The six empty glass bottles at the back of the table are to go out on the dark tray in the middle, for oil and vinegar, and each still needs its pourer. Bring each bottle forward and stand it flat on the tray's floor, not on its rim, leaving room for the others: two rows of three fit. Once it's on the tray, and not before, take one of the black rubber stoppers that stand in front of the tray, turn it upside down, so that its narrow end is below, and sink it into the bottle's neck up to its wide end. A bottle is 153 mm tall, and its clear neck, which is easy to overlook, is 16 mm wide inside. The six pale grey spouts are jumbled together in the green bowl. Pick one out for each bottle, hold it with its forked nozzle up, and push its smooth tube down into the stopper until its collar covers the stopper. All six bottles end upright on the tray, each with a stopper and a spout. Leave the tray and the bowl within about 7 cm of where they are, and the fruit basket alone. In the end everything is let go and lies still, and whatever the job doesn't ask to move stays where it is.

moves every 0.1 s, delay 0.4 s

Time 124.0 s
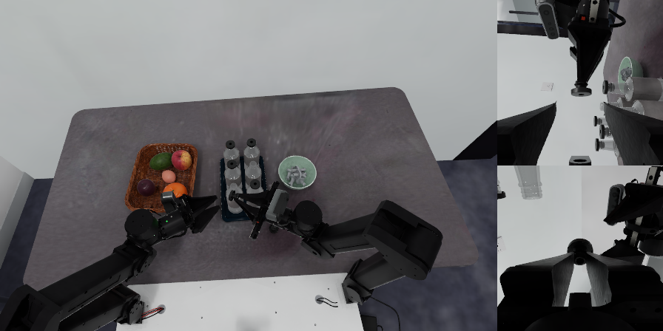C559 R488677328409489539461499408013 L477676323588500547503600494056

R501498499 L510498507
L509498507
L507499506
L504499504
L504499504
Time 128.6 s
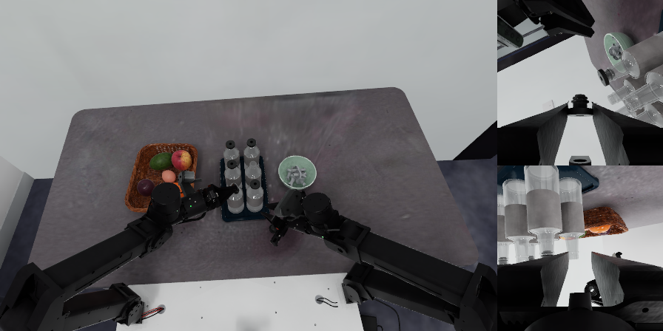C559 R509694325426551544445492417025 L488677334585521548462588529028

R518520501489503481500 L498506507513506518490
R518520501489503482500 L498506507513507518490
R518520501488503482500 L498506506513508518490
R517520501488502482500 L498505506513508518490
R513520501491501486500 L498506506512508517490
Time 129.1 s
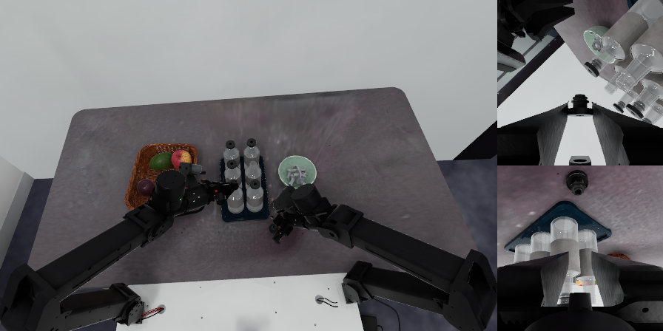C559 R516704325448578536438495421025 L488678337581535547443567548028

R509520500494501490500 L498506505510508516490
R505513501497501494500 L498505503507506511490
R502505503500501497500 L498505504508507512490
R500499503 L498506505509509514490
R499498503 L498506506511511516490
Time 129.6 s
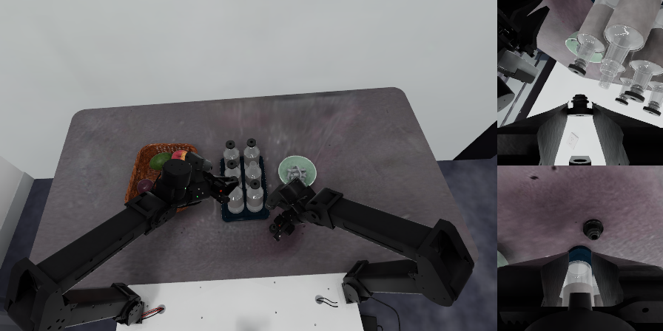C559 R523715325472594521435498424025 L488679340576547545436541565028

R499498503 L497507505510512516490
R499498503 L497508504510512516490
R499498503 L497509502509512515490
R499498502 L498510500506509511490
L499511499503505507490
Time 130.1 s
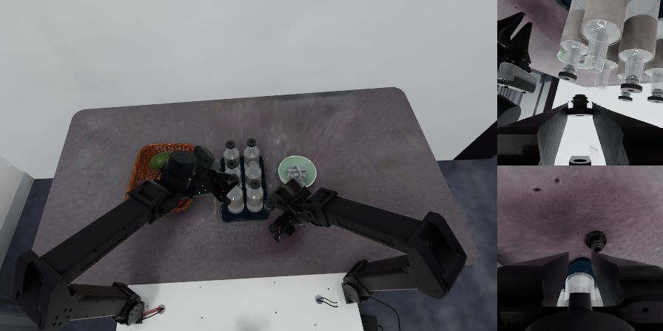C559 R524718325477595519435500424025 L487680342572556542440519578028

L499510499502503504490
L499510500502503503490
L500508500501502502490
L500505500
L500503500
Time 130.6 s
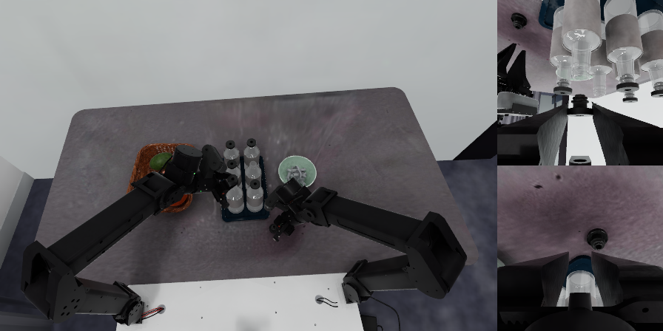C559 R524717325477595520435500424025 L487683343567564538449501586028

L499503500
L499503500
L499503500
L500502499
hold
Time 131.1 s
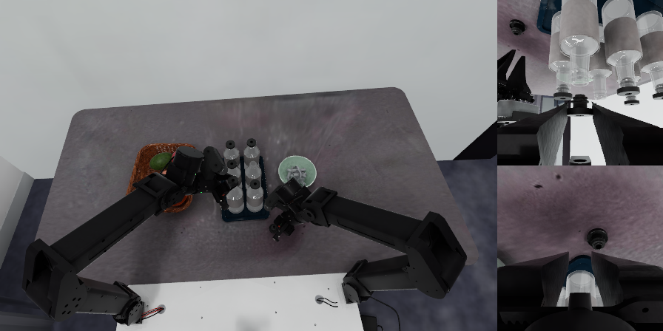C559 R524717326477595520435500424025 L487685343566564538451499587028

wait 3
R490506497 L500502500
R480511494 L500504500
R484509496 L500503500
R491512499 L500503501
R494515500 L500504501
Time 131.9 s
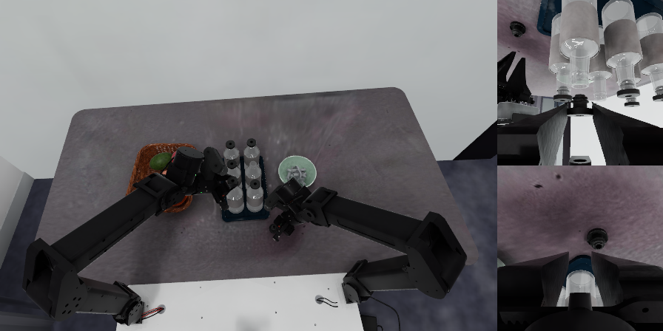C559 R523718325477595521435501424025 L487686343566565538451499587028

R495516498 L500504500
R498515498 L500505500
R500514499 L500505501
R502511499 L500505501
R502506499 L500505501
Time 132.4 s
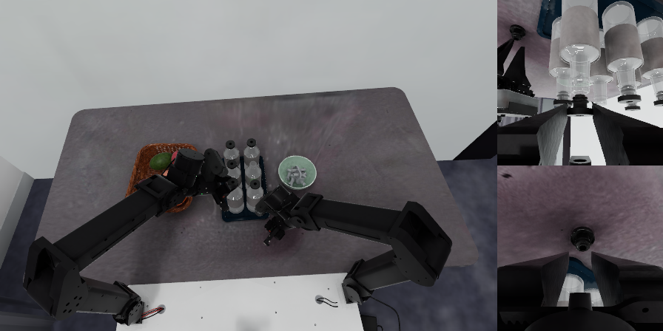C559 R517723324476595521435500424025 L487688343566565537451500587028

R502504499 L500506501
R503503498 L500506501
R503503498499500499474 L500506501
R503503498499500499474 L500507501
R503503498499500499487 L500505500
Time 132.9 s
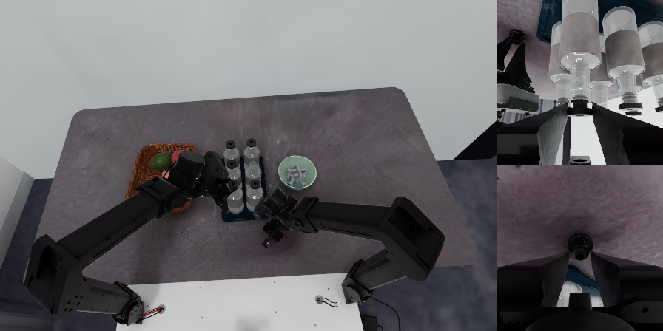C559 R516726324476595521435500424025 L487690343566565537451500587028

R503503498499500499488 L500502500
R502503498499500499488 L499502500
R502503498499500499488 L498502500
R502502498 L498502500
R502502498 L499503500
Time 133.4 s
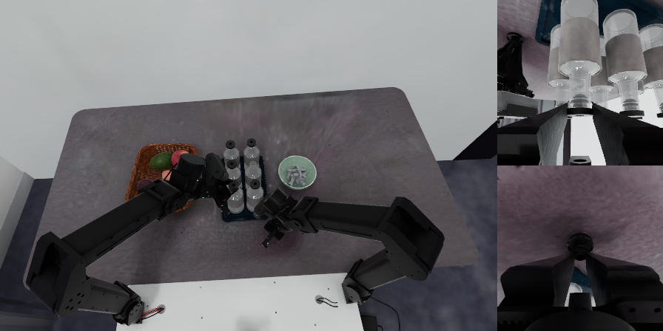C559 R516727324476595521435500424013 L487693343567564538451499587028

R502502498 L499503499
R502502498 L499502500
R502502498 L499502500
R502502498 L499502500
R502502498 L499502500
R502502498 L499502500
R502502498 L499502500
R502502499 L499502499
R501490499501500502490 L499502499499500501514
R500478499502500505490 L499502499499500501514
R494471500506499512490 L494493496498498499512
R487469503510498518490 L491476496500496495500
R483469505512498520490 L493475496497492490500
R481467507513498521490 L496484496493489486500
R480466507514497522490 L499489496490488484500
R479466506514497522490 L501485497491487482500
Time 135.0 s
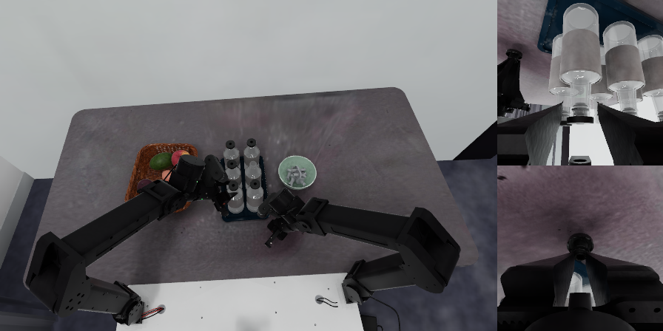C559 R517721323468592524435498424012 L485693342565567537450501586040

R479465506515496522490 L501484497491488481500
R479463506515496522490 L501485496491488481500
R478462505515495522490 L500485496490489481516
R478461505516495522490 L500484496490490481516
R479461505516495521490 L500484495490490481509
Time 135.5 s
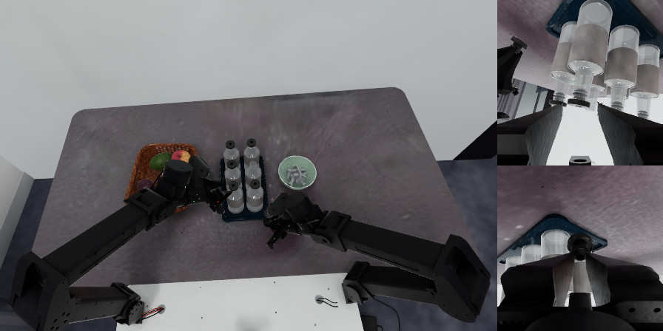C559 R511710324442573537439491421012 L481689339569559542436521574040

R480460505516495521490 L500485495490490481500
R480459504517495521490 L500485495490491480500
R481459503518494522490 L500485495490492480500
R481458503518494522490 L500485494489493480500
R481457503519495521490 L500485494489493480500
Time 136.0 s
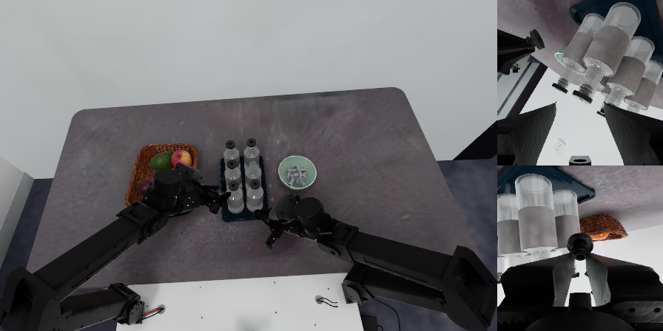C559 R504698325422545544447489416012 L480687336574549546433549556056

R482457503519495521490 L499486494489494480500
R482459502519495521490 L499485494489494480500
R482465503515495517490 L499485493489495480500
R481470505512496513490 L499485493489495481500
R487477503508497508490 L499485493489496481500
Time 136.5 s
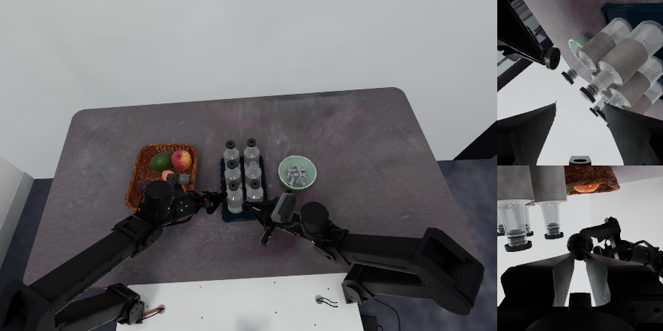C559 R496686326411512544455493411012 L478685333579537549444575535056

R494484500505499505490 L499485493488497480500
R498488499503499503490 L499485492488498480500
R498489499503499503490 L498485491488498480500
R498490499503499503490 L498485491488499480500
R498490500503500502490 L498485491488499481500
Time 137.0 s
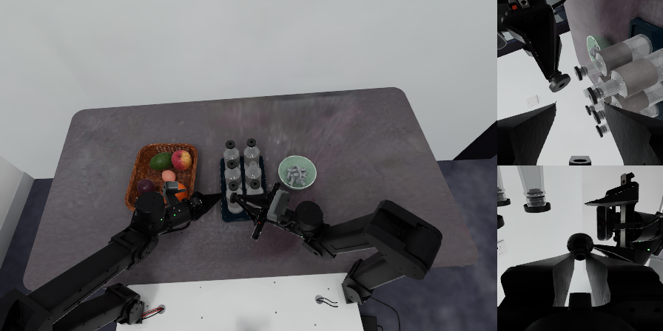C559 R489679328408491539461498408012 L477683329583524551465593513056

R499493500 L499484491488500481500
R499497499 L499484491488501481500
L503485493490503483500
L507486496492504485500
L506488497497503490500
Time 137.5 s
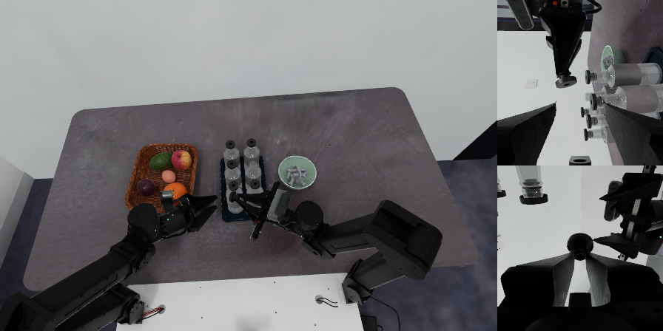C559 R489677328408488538461500408012 L475682325586512550491599491056

L503489497501502494500
L501490498503501497500
L501491498503501498500
L501492498503501498500
L501492498502501499500
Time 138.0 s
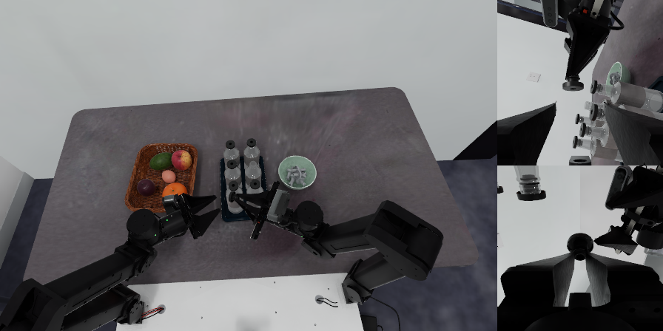C559 R488676327408488538462500408012 L476680324588503548510596475056

L510494503
L517496507
L516498508
L512496508
L511496507
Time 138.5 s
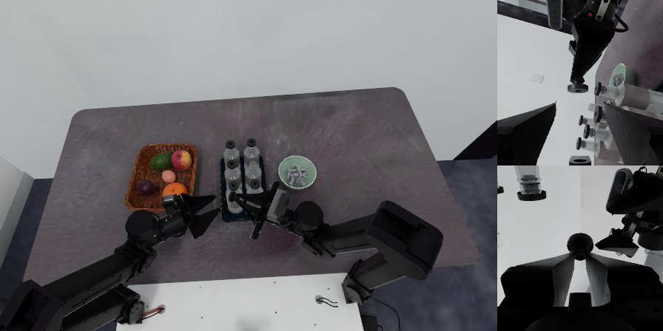C559 R488676327408488538461500408012 L477678324588501547511597477056

L510496506
L508497505
L504497504
L504496504
L505497504
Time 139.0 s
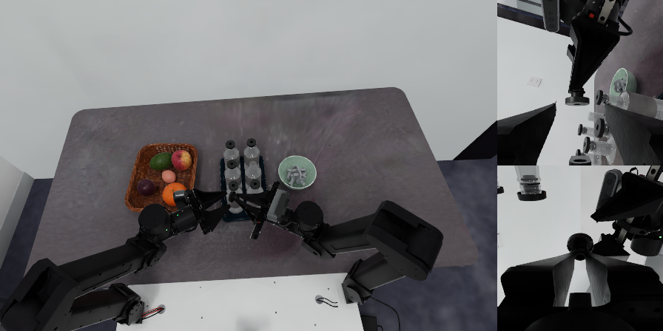C559 R488676327408488538461500408012 L484679327589501546511596476056

L507497504
L506497504
L503496503
L500497502
L500498502502500499460
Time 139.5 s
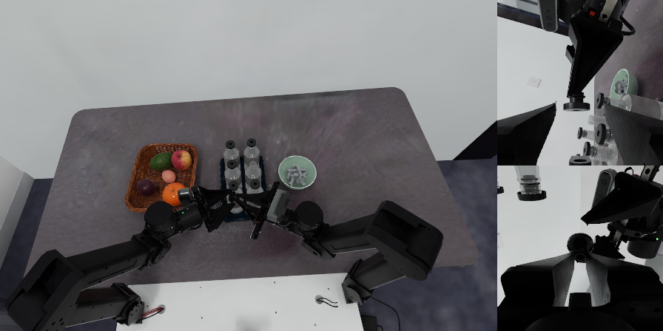C559 R488676327408488538461500408012 L487679328589502546511596476056

L500498502502500499460
L499497501501499499460
R501498500 L500499500500500500473
L500500500500500500473
L500500500500500500473
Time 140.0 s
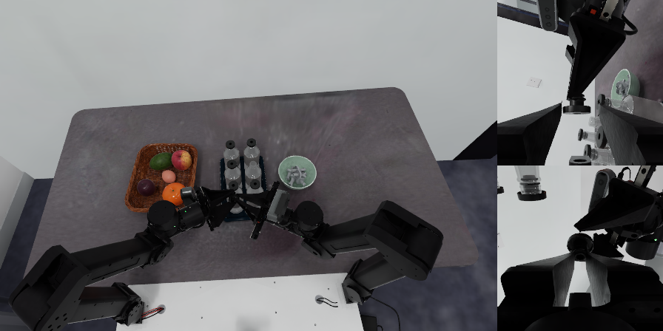C559 R488676327408488538461500408012 L488678329589501546511597477035

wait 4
R500500501500500501514
R500500501500500501513
R500500500500500500511
hold
R499503499
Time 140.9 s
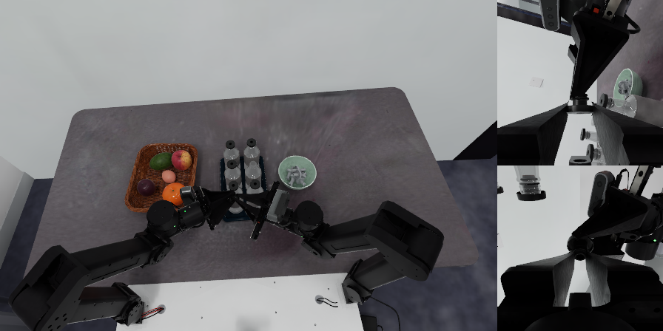C559 R488676327408488538462500408013 L488678329588500547512597477028

R499503500
R499502500
R511503495500502497500
R524505492501504495500
R529508497501507488500 L502501505504499505490
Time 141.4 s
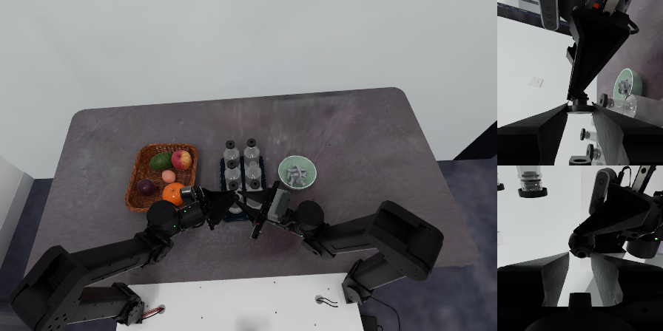C559 R489676328409487538461501408024 L488678329588500547512597477028

R527511505501509483500 L504501509509498509490
R526515509501509479500 L506500514513497514490
R526518511500509477500 L507501515515496516490
R526515512500509477500 L507502515515497518490
R526513513501509477500 L507503515515497518490
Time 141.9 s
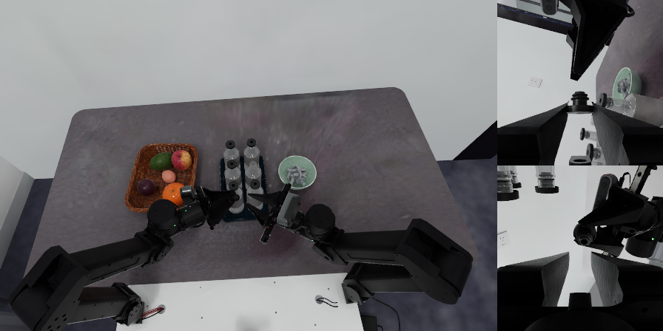C559 R497676326410493543456505410024 L488678330588502547509597479028

R526513513500508477500 L506503515515498519490
R526512513500507477500 L506503515515499519490
R526511512499506477500 L506503515515500519490
R527510512499505477500 L506503514515500519490
R527508513498504478500 L506503514514501520490
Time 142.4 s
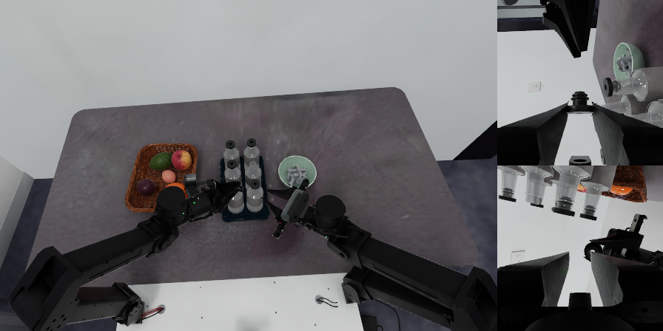C559 R509681332420520556448524418024 L491678337584514552484599499028

R527508513498503478500 L506502515514501520490
R526508512497502478500 L506502514514502520490
R526508512496502478500 L506503514513503520490
R527508512495501478500 L506502514513503520490
R527508512494500478500 L505503514513504520490
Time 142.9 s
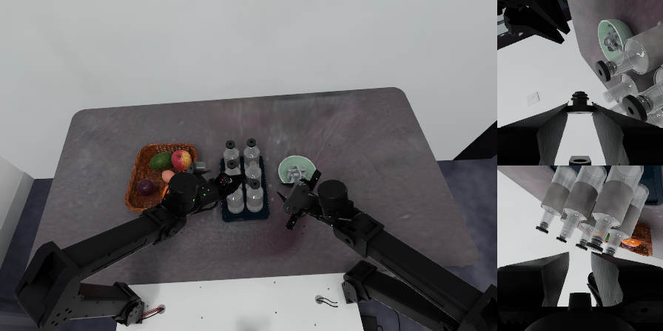C559 R521685339438547563453541422024 L494678344578527556457588518028

R527507512493499479500 L505503513512504520490
R527507512492498479500 L505503513512505521490
R527507512491497480500 L506503513512505521490
R527507511490496481500 L505504513511506521490
R527507511489495482500 L505504513510507520490
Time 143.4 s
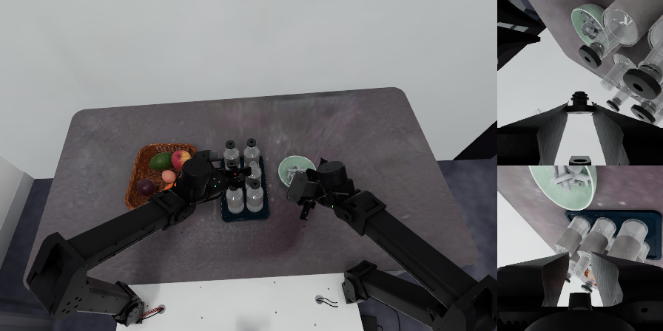C559 R533690345461570560467550420024 L496679350571539559434567535028

R527506511488494482500 L505504513510507520490
R527507511487494483500 L505504512510507520490
R526507509487493484500 L505504511510507520490
R517504505491495490500 L502503507507505514490
R515503504491495492500 L502504506505505512490
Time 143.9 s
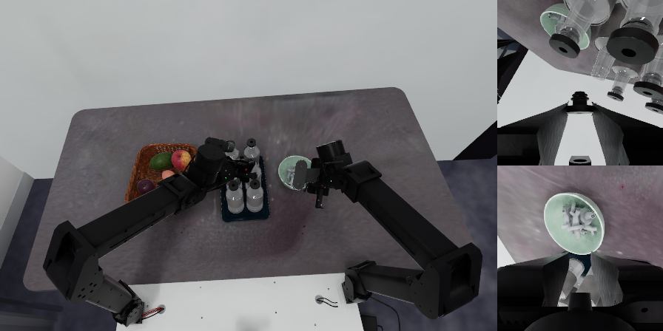C559 R546694352484587546486544412024 L499680357562551559422538549028

R514502505491495493500 L503504507504505511490
R515504505491496493500 L503504507505505510490
R511502502493496495500 L502504504504504508490
R509502502494497496500 L502505503503502506490
R507501502494497497500 L502505502502502504490
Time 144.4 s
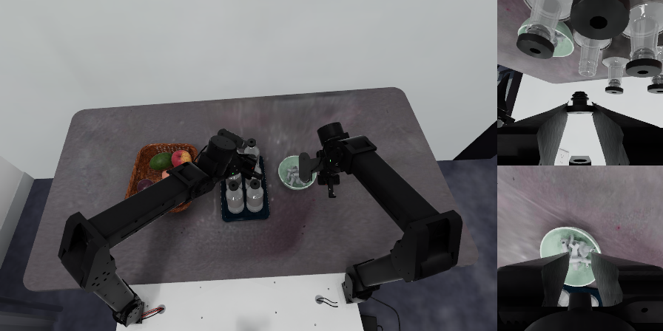C559 R555696357500595531501531405024 L500681361554559560421513559028

R507502501494497497500 L502507502501501503490
R507501501494497498500 L501506502501501503490
R507501501494498498500 L501507502501501503490
R507501501495498498500 L502506501502501502490
R504501499497499499500 L502504501
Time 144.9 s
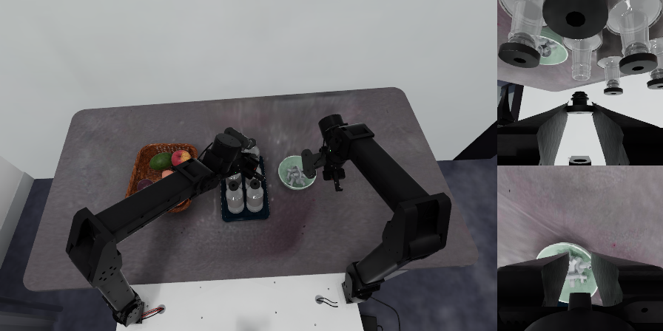C559 R560698360507597522508522403024 L501683362551562559423503563028

R502500499 L502502501
L502500502
L501501501
L501501501
L502501501
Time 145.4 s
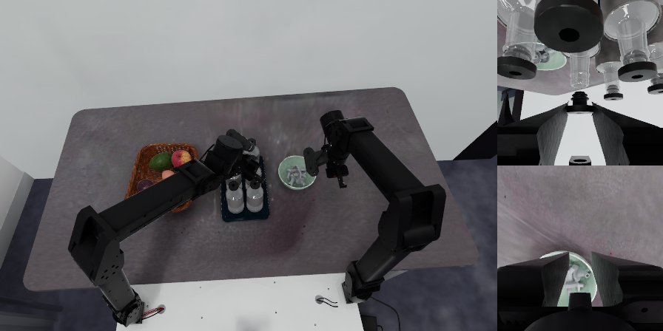C559 R562698361510598517511516402024 L501685362550563559423500564028

hold
hold
hold
hold
R486506503496497500500 L500500501
R472512506493495500500 L500501501
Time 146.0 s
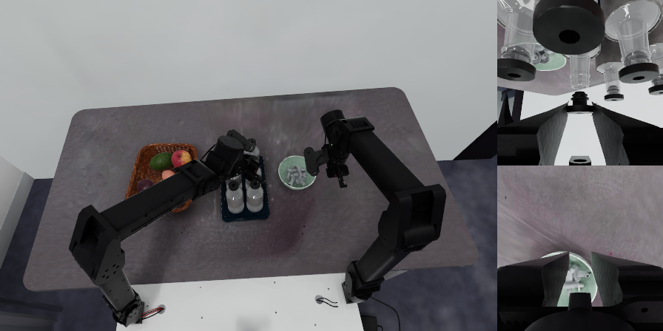C559 R563698361510598517511516402024 L501686363550563560423499564028

R477510504494496500500
R478509503494497500500 L500502501
R474510506493497499500 L500504501
R467514506492495499500 L500506500
R468515504492496498500 L499507500
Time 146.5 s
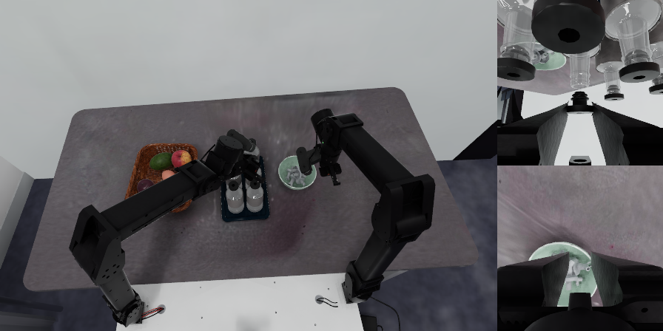C559 R556701362509599512516510402024 L501686363550563560423499564028

R472514504492497498500 L499508500
R476514503493498498500 L499507500
R482510501494499498500 L499505500
R489511499496500498500 L499506500
R493512498497500499500 L499507500
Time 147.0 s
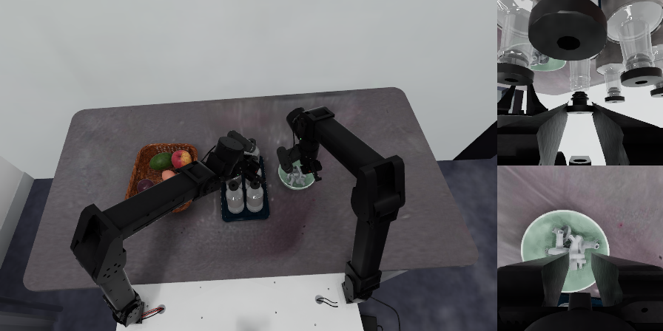C559 R543706365510599502524499403024 L501687363550562560423499564028

R496513498 L498508500
R496511499498501499500 L499506500
R496510499 L499505500
R498509498 L499506500
R499508499 L499507499
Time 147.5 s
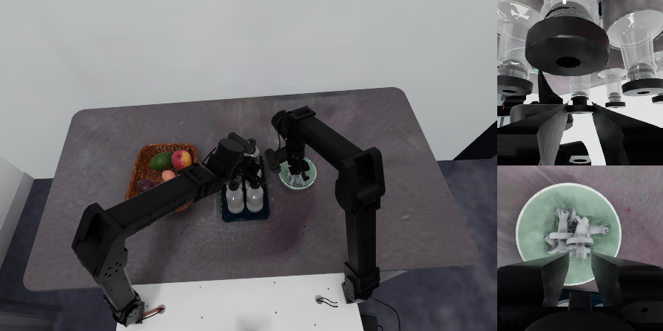C559 R537712366513599496526492404024 L501689363550562560423499564028

R500509498 L499507500
R500509498 L499506500
R501506498 L499505500
R501504499 L498503500
R501503498499501500475 L498502499
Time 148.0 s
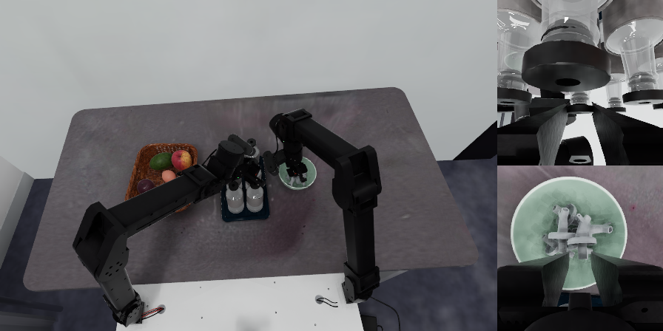C559 R536715366513599494525491404024 L501691363550562560423499564028

R500503498499501500475 L498502499
R500503498499500499487 L498503499
R500503498499500499493 L498502499
R500503498499500499493 L498502499
R500502498499500500493 L499502499
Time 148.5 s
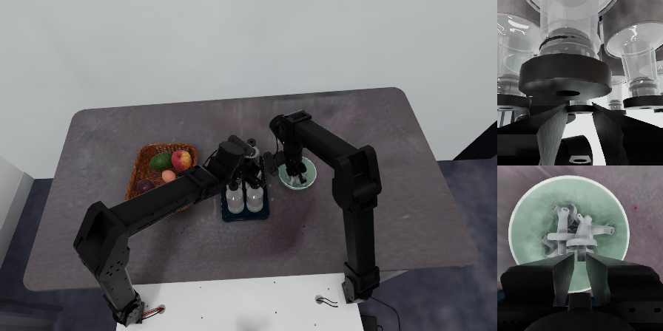C559 R536717366513599494525491404010 L502692363550562560423499564028

R499502498 L499502499
R499502499 L499502500
R499502499 L499502500
R499501499 L500502499
hold
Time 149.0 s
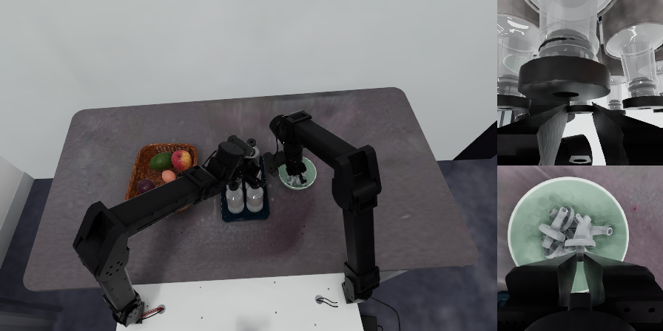C559 R536717366514599494525491403007 L501692363550562560423499564028

R499501499 L499502500
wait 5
R498488500
R497475500
R497467501502504501493 L500501499499500501514
R499465502504509500493 L500501499499500501514
R498469502504516501493 L495491494500499499512
R495473502505520502493 L491478489502497496500
R493476501505522503493 L492474485505492491500
R492476502505522503493 L497472484508488485500
R492476503504523504493 L501474483509487481500
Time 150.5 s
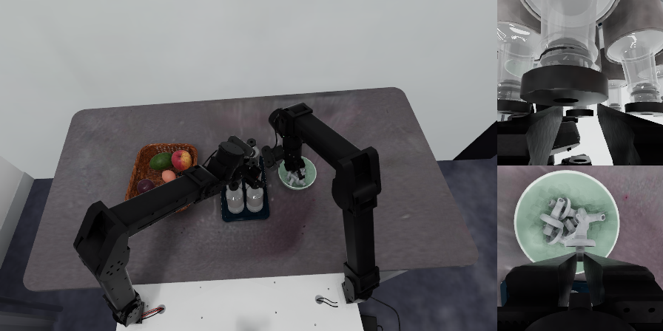C559 R533709366510599492518491402007 L501693362549564559424499564040

R492476503504523504493 L501472484509486479500
R491476503504523504493 L502472484509487477511
R490476502504523504493 L502472483508488476511
R490476502503523504493 L502473483507489475507
R491476503502523504493 L502473483507489474500
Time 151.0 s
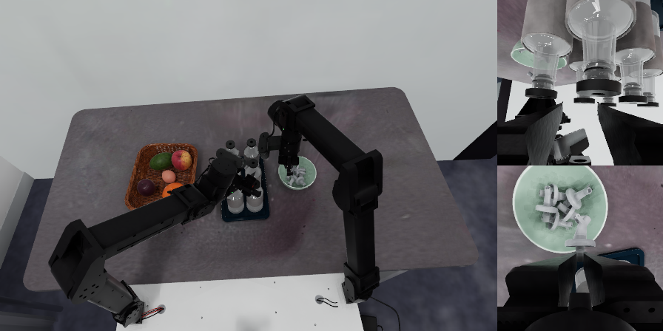C559 R528701365499600493487493401007 L497688353548555569416506554040

R491477503502523504493 L501474483506490473500
R491478503501523504493 L501474482505491473500
R490478503500523504493 L501474482503493473500
R491478503500523504493 L500475482503493473500
R491479502499523504493 L499476482502494473500
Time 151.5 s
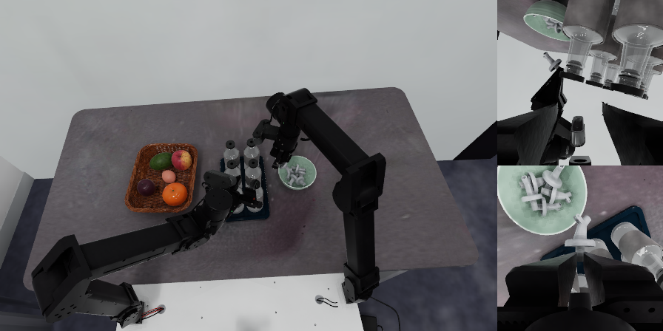C559 R521694365488599494455490411007 L497683343548533581413528540052

R490479503499523505493 L499477482501494473500
R490479503499522505493 L499477482500495472500
R491479502498522504493 L499479482499496472500
R491479501497522504493 L498480482499497473500
R491480499496522505493 L498480482498497473500
